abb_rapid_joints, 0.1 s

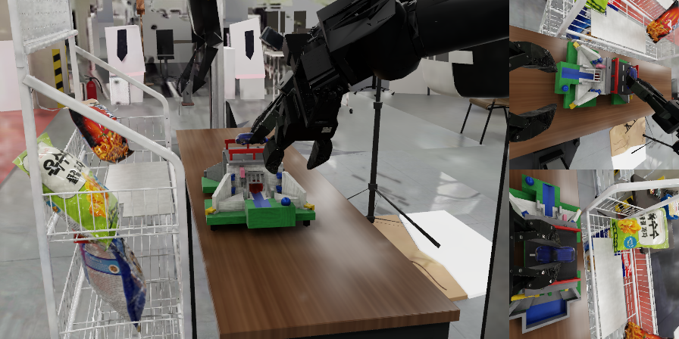R joints -33 -38 55 -123 -99 21 -85, 458 -87 163, 64 -2 -77, -10 -99 -5, 31. L joints -73 62 -89 -100 39 17 -52, 438 151 162, -1 -65 -76, -100 1 0, 56. Camera 698 1046 438, -20 -94 -29, -98 21 0
T_ROB_R: MoveAbsJ [-33.5,-37.8,54.7,-122.6,-99.4,21.5,-85.1], vmax, fine, tool0;
T_ROB_R: g_MoveTo 30.8;
T_ROB_L: MoveAbsJ [-73.3,62.4,-89.1,-99.7,38.6,16.8,-51.7], vmax, fine, tool0;
T_ROB_L: g_MoveTo 56.5;

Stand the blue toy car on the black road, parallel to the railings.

T_ROB_R: MoveAbsJ [-33.3,-37.8,55.4,-121.9,-98.5,21.0,-84.3], vmax, fine, tool0;
T_ROB_R: g_MoveTo 12.3;
T_ROB_L: g_MoveTo 56.1;
